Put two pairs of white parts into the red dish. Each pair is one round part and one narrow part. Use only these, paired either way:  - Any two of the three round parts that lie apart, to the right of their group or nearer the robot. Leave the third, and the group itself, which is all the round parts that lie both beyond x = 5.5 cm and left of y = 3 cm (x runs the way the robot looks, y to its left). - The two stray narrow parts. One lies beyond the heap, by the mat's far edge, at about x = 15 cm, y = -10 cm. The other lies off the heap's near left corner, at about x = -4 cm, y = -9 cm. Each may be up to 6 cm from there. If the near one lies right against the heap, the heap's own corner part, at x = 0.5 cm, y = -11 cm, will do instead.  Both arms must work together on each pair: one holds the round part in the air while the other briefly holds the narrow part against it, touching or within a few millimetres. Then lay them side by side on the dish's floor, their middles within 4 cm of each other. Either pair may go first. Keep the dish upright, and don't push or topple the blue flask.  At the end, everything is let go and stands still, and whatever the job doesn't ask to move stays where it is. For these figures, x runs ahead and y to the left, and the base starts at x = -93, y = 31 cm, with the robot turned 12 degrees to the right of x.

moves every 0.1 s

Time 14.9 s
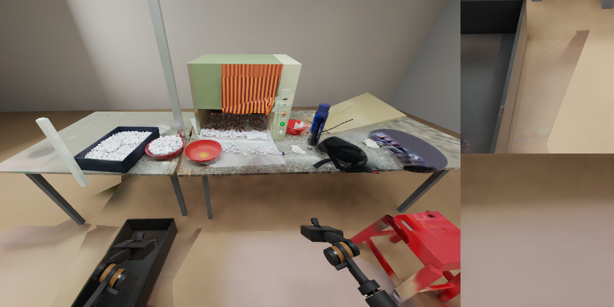C536 R597701359497574567600504499072e606651233 L391707345498574567600502501072e387652219 E500539

E500607
R502504496 L499497502 E500607
R502504496 L499497503 E500564
R502502498 L499498502 E500516
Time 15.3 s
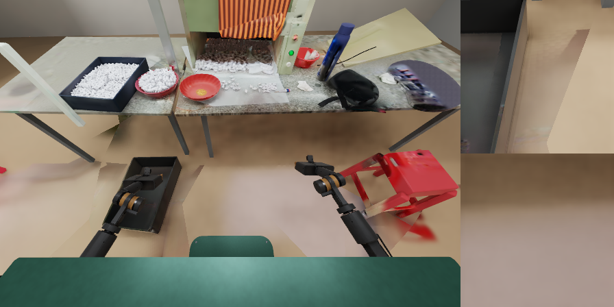C557 R601695359497574567600504499072e610644233 L395701345498574567600502500072e391645219 E500557

R501501499 L500498502
L500499502
R494492495 L511491500500503500500
R488483491499500500500 L523483499500506500500
R478470488497500500500e509498501 L540473497501513500500
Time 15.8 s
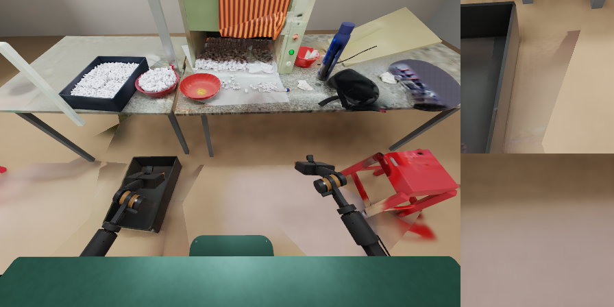C557 R598690356497576565600505498072e609645233 L402696345502574567600503493072e389645220 E500557

R471460485496500500500e512497506 L551467494500518500500
R469454483496499499500 L555464493500522499500
R467451482496499499500 L557463494500525499500
R464450483495499500500e491497523 L557462494501528500500
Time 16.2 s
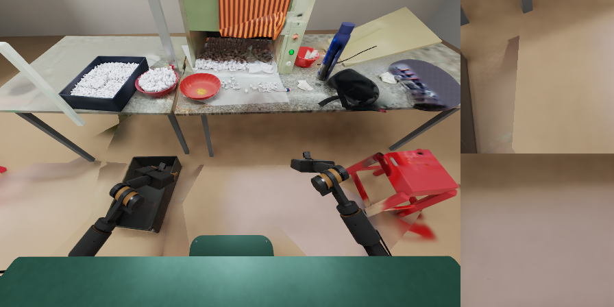C557 R585672347498581559600503498072e608644238 L426682341526575561591501460072e380644227 E500557

R465451483494499500500e490495531 L557462495501530500500
R467450484495499499500 L556462494500531500500
R465450484495499499500 L555460495501532500500
R463450483495499500500 L555461496501532500500
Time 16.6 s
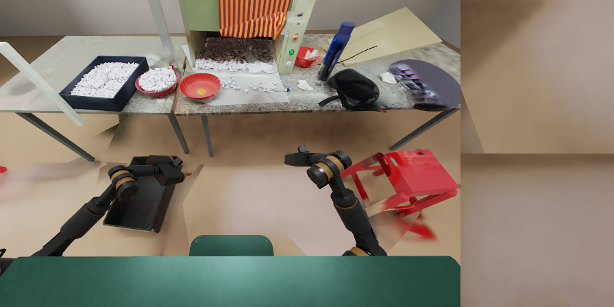C557 R571652339499586550600501499072e598641252 L451667337552575542562500422072e371638248 E500557

R464450483495499500500 L555461496501532500500
R466452484496499500500e465481538 L555460496501532500500
R467454485497499500500e464478535 L555460497501530500500
R473463488498499500500 L557459496501529500500
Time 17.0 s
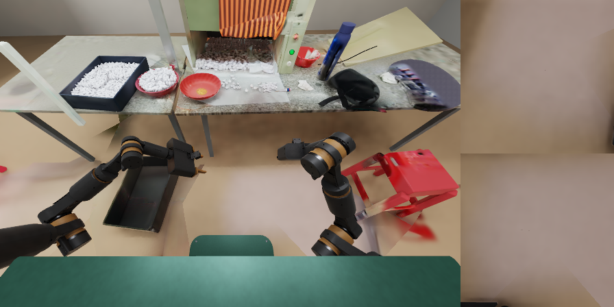C557 R558633332500589545600501500072e584633265 L474651334565575513520499402072e374626276 E500557

R478471491498500500500 L557459496501528500500
R485479493 L556460496501525499500
R488484495 L555461496501522499500
R494492497 L545468496501516500500
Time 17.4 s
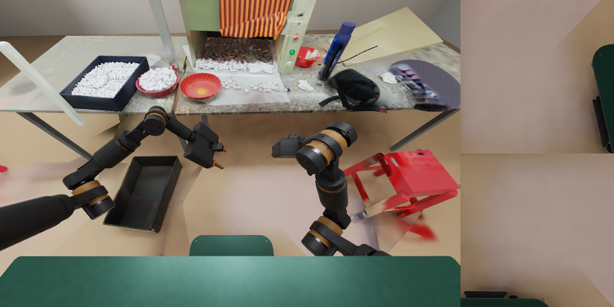C557 R552625329500590543600501500072e575628270 L497636331566574489484500401072e392614296 E500557

R499498499 L536474497501511500500
R501500500 L526482498500507500500e532489510
L519486499500504500500e526494505
L511493499
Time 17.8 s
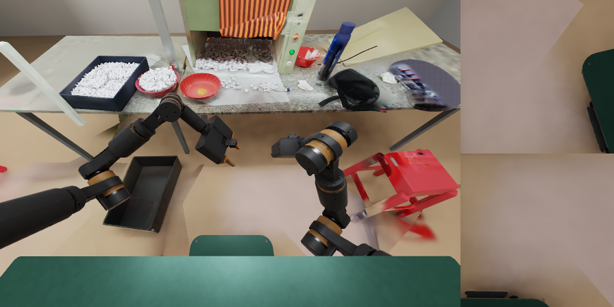C557 R551624329500590543600501500072e575628271 L507630329565574482474499403072e403609300 E500557

L504497500
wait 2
B505500500
B510499500
B515499500
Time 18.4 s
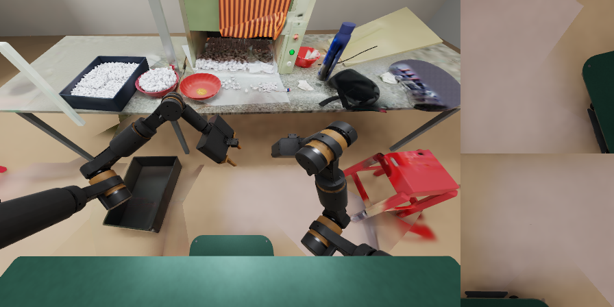C557 R551624329500590543600501500072e575628270 L508629329565574482474499403072e404608301 E500557

B518498500
B519498500
B519497500
B519497500
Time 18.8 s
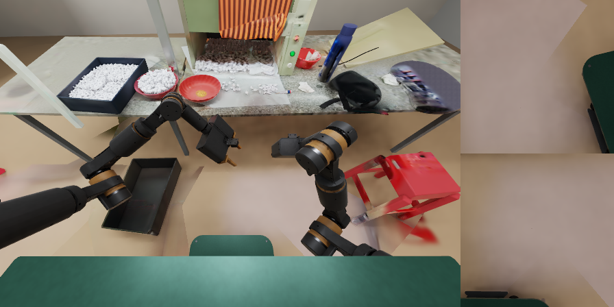C557 R552621329499590543600501500072e576624271 L509626330565574482475499403072e405605301 E500557

B520497500
B520497500
B520497500
B520497500
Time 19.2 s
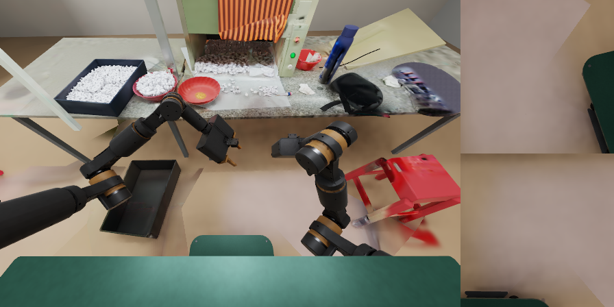C557 R552622329499590543600501501072e576625271 L508626329565574483475499403072e405606299 E500557

B519497500
B519497500
B519497500
B519497500
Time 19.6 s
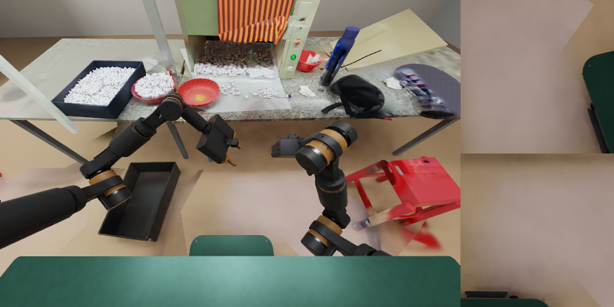C557 R551616331499590543600501500072e575619273 L508621331565574482475499403072e405600302 E500557

B520497500
B520497500
B520497500
B520497500
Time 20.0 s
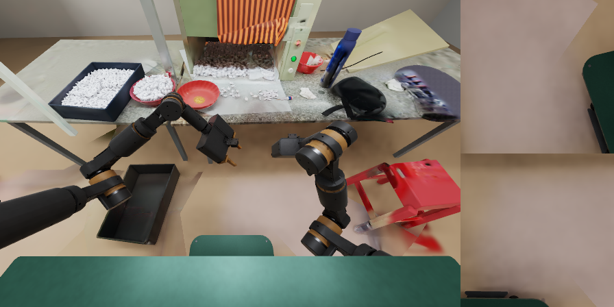C557 R550622331499590543600501501072e574626273 L506627331565574483475499403072e403606302 E500557

B519497500
B519497500
B519497500
B520497500
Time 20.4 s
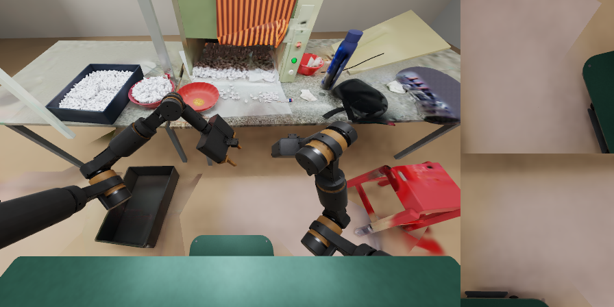C557 R548620328499590543600501500072e572624270 L505625328565574482475499403072e402604299 E500557

B520497500
B520497500
B520497500
B519497500
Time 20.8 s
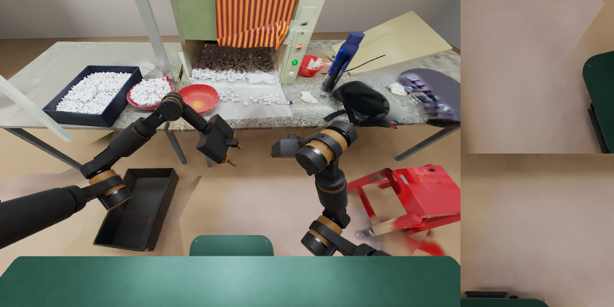C556 R550620333499590543600501500072e574623275 L507624333565574482474499403072e403604304 E500557

B519497500
B519497500
B520497500
B520497500
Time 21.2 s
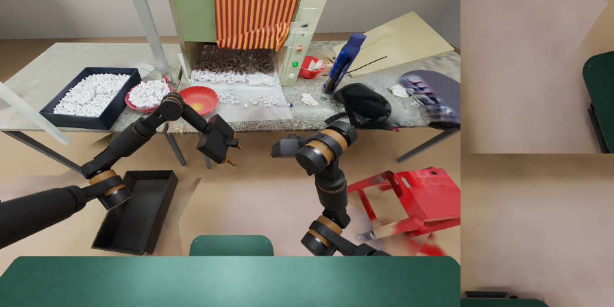C557 R551623327499590543600501500072e575627269 L507628328565574482475499403072e404607298 E500557

B520497500
B520497500
B519496500
B519496500
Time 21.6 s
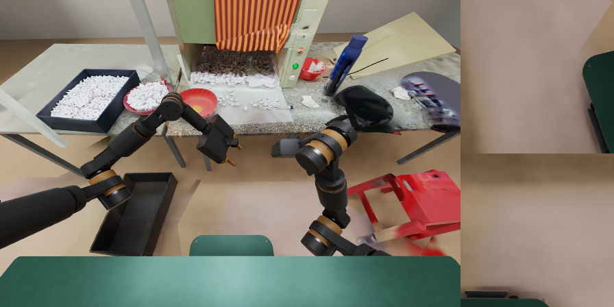C557 R552622328499590543600501501072e576625270 L508627328565574483475499403072e405606298 E500557

B519497500
B520497500
B520497500
B520497500
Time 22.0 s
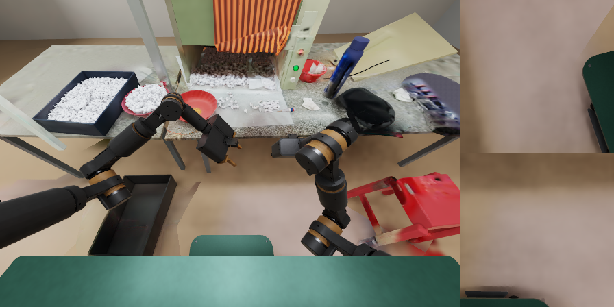C557 R549622329500590543600500499072e572626270 L506627329565574482473499404072e402606302 E500557

B520497500
B519497500
B519497500
B519497500
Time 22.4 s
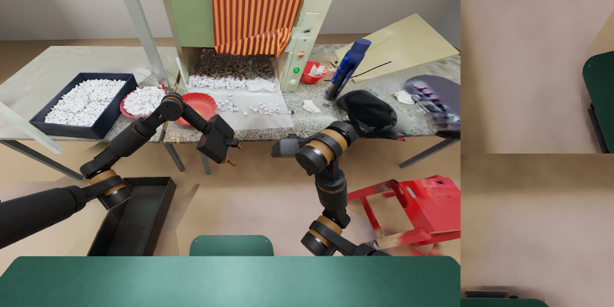C557 R549623330499590543600500501072e573626272 L506627330565574483475499403072e403607301 E500557

B519497500
B520497500
B520497500
B520497500
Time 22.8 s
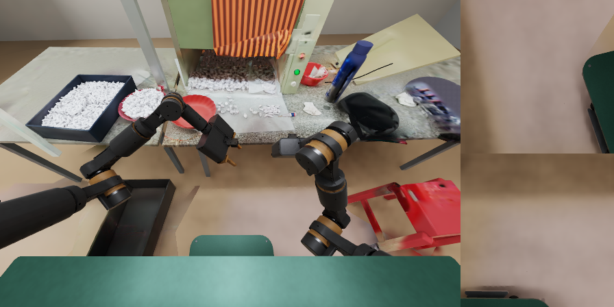C558 R550622327500590543600500500072e574626269 L506627328565574482474499403072e403606299 E500557

B520497500
B520497500
B519497500
B519497500
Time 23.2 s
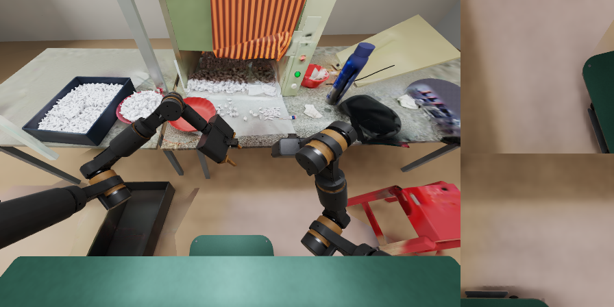C557 R552621329500590543600500499072e575625271 L509626330565574481473499404072e405605303 E500557

B519497500
B519497500
B520497500
B520497500
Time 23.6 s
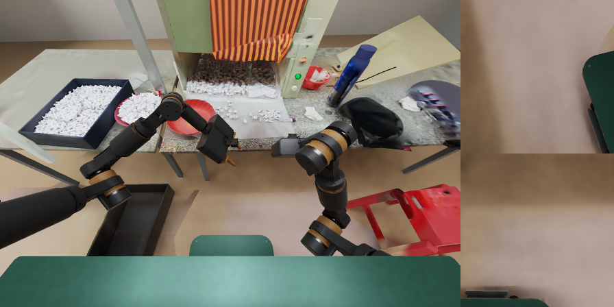C557 R551621329500590543600500500072e575625271 L508626329565574482474499403072e405605301 E500557

B520497500
B520497500
B520497500
B519496500
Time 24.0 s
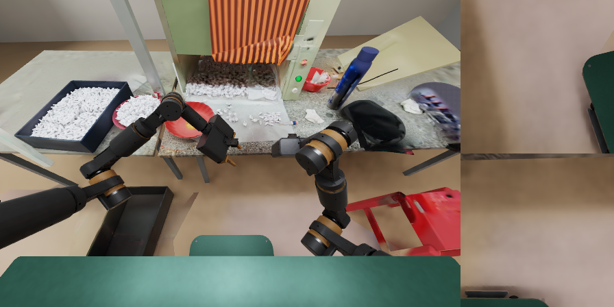C557 R549622327499590543600500500072e572626269 L505627327565574482475499403072e402606298 E500557

B519496500
B519497500
B520497500
B520497500
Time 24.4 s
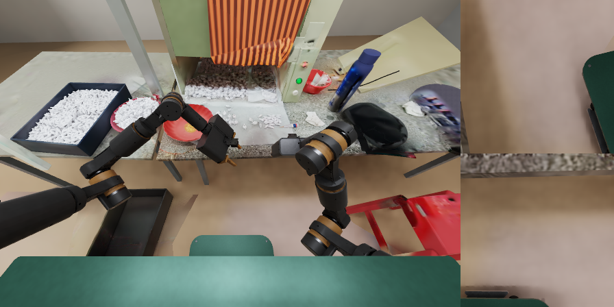C557 R548622328500590543600500500072e572625269 L505627328565574482474499403072e401606300 E500557

B520497500
B520497500
B519497500
B519497500
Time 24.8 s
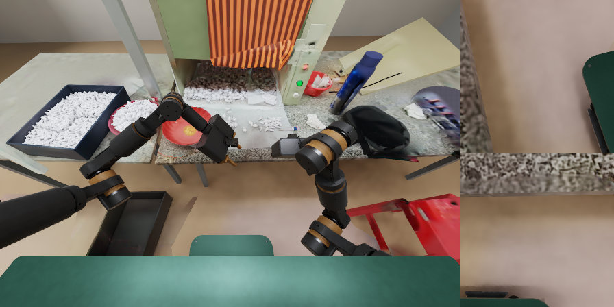C557 R550621332499590543600500501072e575625274 L507626332565574483476499403072e404605302 E500557

B519497500
B520497500
B520497500
B520497500
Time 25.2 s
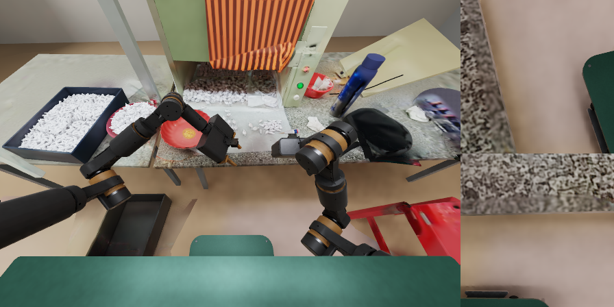C557 R551623329500590543600500500072e574626271 L507627329565574482474499403072e404607301 E500557

B520497500
B519497500
B519497500
B519497500
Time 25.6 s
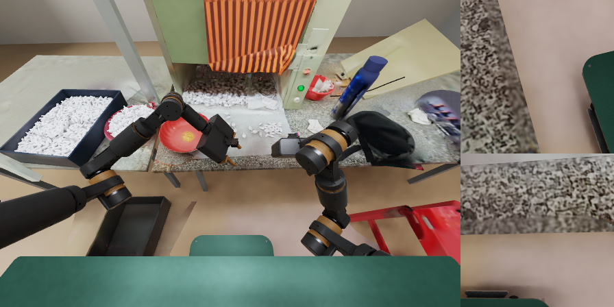C557 R550621328500590543600500499072e573624269 L507625328565574482473499404072e403605301 E500557

B519497500
B520497500
B520497500
B520497500
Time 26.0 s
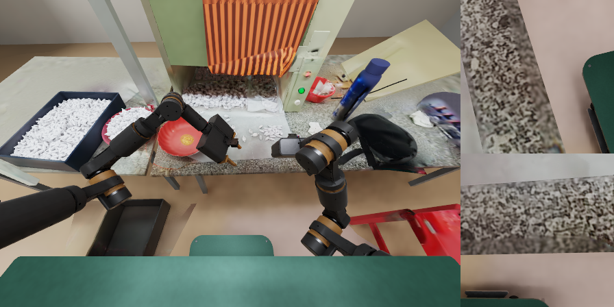C557 R550623331499590543600500501072e574627273 L507628331565574483475499403072e403607301 E500557

B520497500
B520497500
B519497500
B519497500
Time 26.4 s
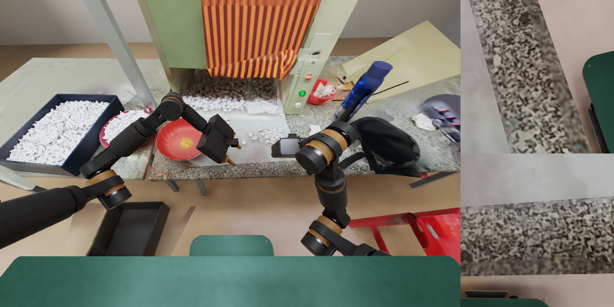C557 R549622329500590543600500500072e572626271 L505627330565574482474499403072e402606302 E500557

B519497500
B519496500
B520496500
B520497500
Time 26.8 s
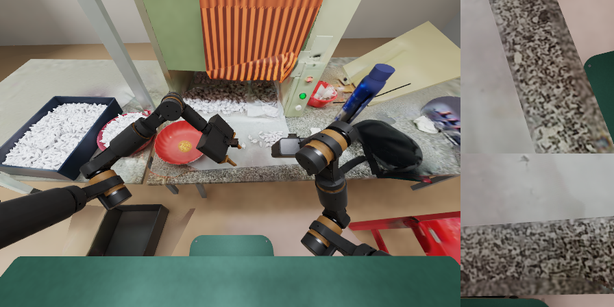C557 R552620330500590543600500500072e576623272 L509624330565574482474499403072e405604302 E500557

B520497500
B520497500
B520497500
B519497500
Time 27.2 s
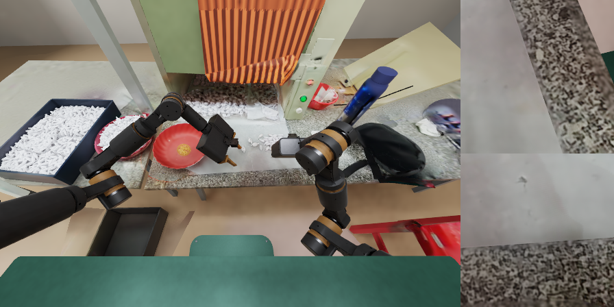C557 R548624326500590543600500500072e572628268 L505629327565574482474499403072e402608298 E500557

B519497500
B519497500
B519497500
B520497500
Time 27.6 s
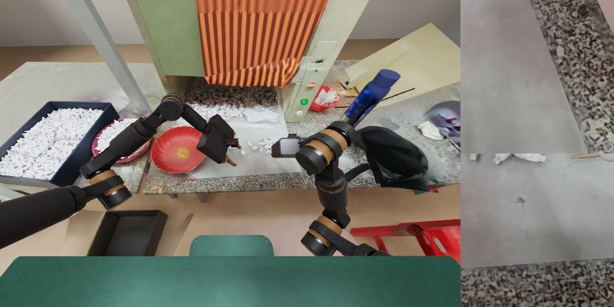C557 R550625325500590543600500500072e574629267 L507630325565574482474499403072e403609297 E500557

B520497500
B520497500
B520497500
B520497500
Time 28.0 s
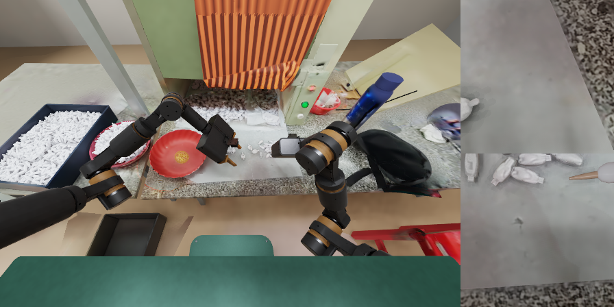C557 R550620330500590543600500500072e574624271 L506625330565574482474499403072e403604301 E500557

B519497500
B519497500
B519497500
B519497500
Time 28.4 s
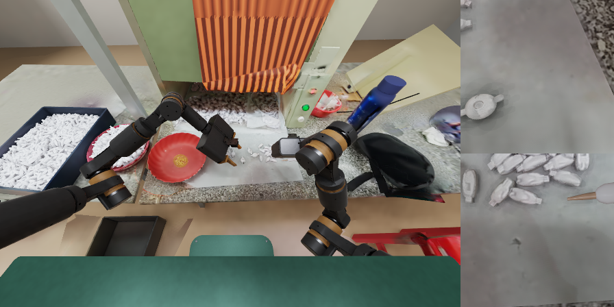C557 R549622328499590543600500501072e573626270 L505627328565574483475499403072e402606299 E500557

B520497500
B520497500
B520497500
B520497500
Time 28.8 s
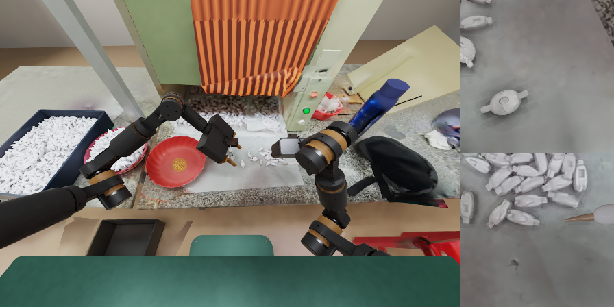C557 R549621328500590543600500500072e573625270 L506626328565574482474499403072e402605300 E500557

B520497500
B519496500
B519496500
B519497500
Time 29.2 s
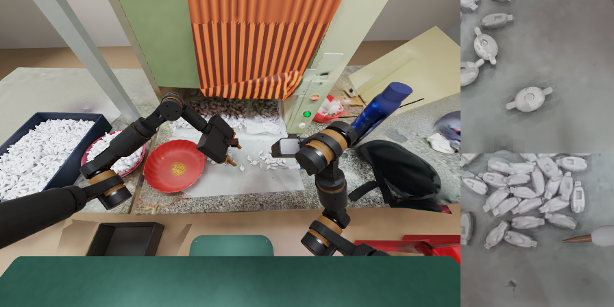C557 R549621327499590543600500501072e573625269 L506626327565574483475499403072e402605298 E500557

B519497500
B520497500
B520497500
B520497500
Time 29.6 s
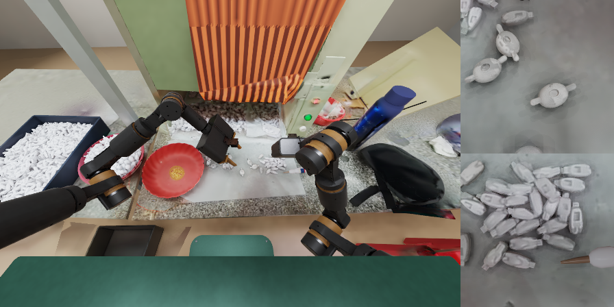C557 R550622329500590543600500499072e574626271 L507627330565574482474499404072e403606302 E500557

B520497500
B515497500
B509498500
B505498500
